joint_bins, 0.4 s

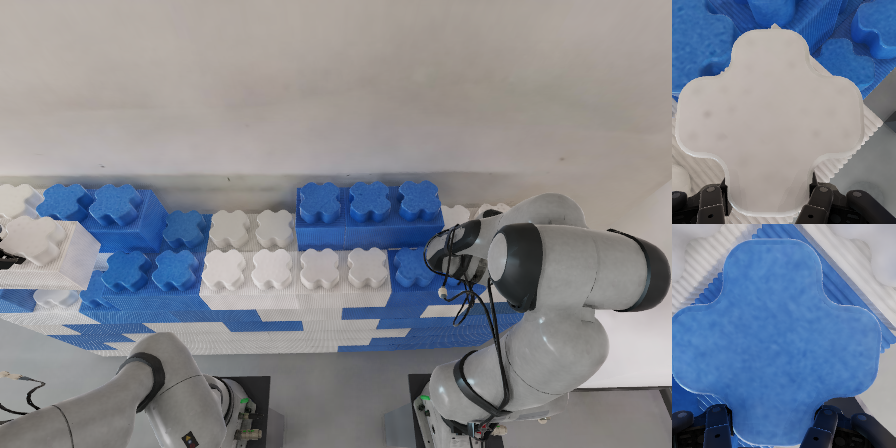R joints 2 7 -11 -160 11 166 23, 367 -379 922, 0 1 -100, -69 -72 -1, 57. L joints -54 -43 102 -106 31 117 85, 351 823 1146, 25 -12 -96, -70 -71 -10, 57. Camera -80 21 2019, 50 -3 -86, -2 -100 2

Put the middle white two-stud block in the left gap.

128 127 127 128 127 127 128 222 123 125 134 125 136 134 124 46
